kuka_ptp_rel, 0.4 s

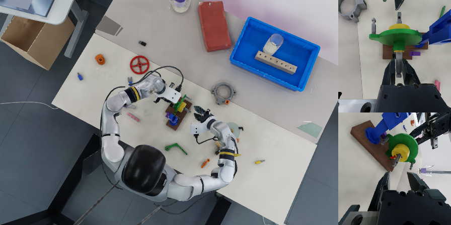R joints -43 -52 39 22 -11 -42 39, 325 -77 88, 32 76 -56, 55 33 76, 37. L joints -82 42 -79 27 -34 18 -64, 327 41 79, -5 -48 -88, -99 13 -2, 12. Camera 49 -72 1468, 16 7 -98, 40 -91 0

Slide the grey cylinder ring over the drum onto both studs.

R: PTP_REL {A1 -6.34, A2 -0.24, A3 2.55, A4 1.66, A5 -12.27, A6 -1.16, A7 0.57}
R: GRIP(35.8)
L: GRIP(0.0)
